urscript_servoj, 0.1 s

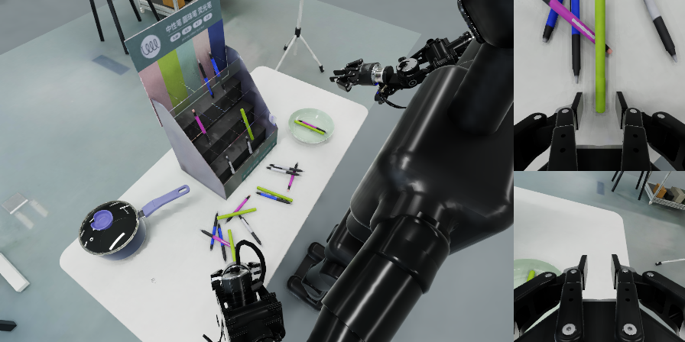R joints -19 -80 60 118 69 10 33, 358 -425 207, 87 -9 -49, 5 -96 27, 30. L joints -13 61 -32 -97 -55 25 9, 269 322 26, 30 -27 -91, -67 -75 0, 39. Camera 103 451 860, 32 -45 -84, -82 -58 0
servoj([-0.3375, -1.3895, 1.0536, 2.0678, 1.2032, 0.1796, 0.5693]) # right
rq_move(169) # right
servoj([-0.2295, 1.0659, -0.5582, -1.6919, -0.9531, 0.4303, 0.1575]) # left
rq_move(141) # left

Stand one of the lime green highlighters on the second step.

rq_move(168) # right
servoj([-0.2496, 1.0460, -0.5304, -1.6667, -0.9480, 0.4148, 0.1534]) # left
rq_move(140) # left
